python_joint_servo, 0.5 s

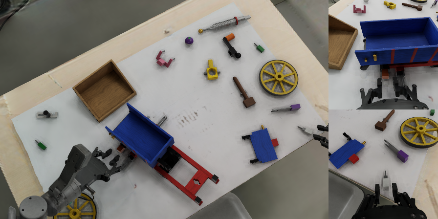R joints 49 93 -138 -86 72 -55 15, 185 -444 39, 69 41 -59, 49 -87 -5, 24. L joints -18 34 36 -71 -20 5 -54, 428 90 39, 24 -83 -50, -93 -34 12, 21. Camera 189 64 1038, 27 -16 -95, -51 -86 0
right.servo_j([0.860, 1.615, -2.412, -1.508, 1.255, -0.955, 0.265])
right.gripper.move(0.024)
left.servo_j([-0.318, 0.587, 0.632, -1.247, -0.349, 0.094, -0.937])
left.gripper.move(0.021)

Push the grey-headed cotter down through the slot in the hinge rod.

right.servo_j([0.852, 1.534, -2.427, -1.487, 1.282, -0.964, 0.201])
right.gripper.move(0.019)
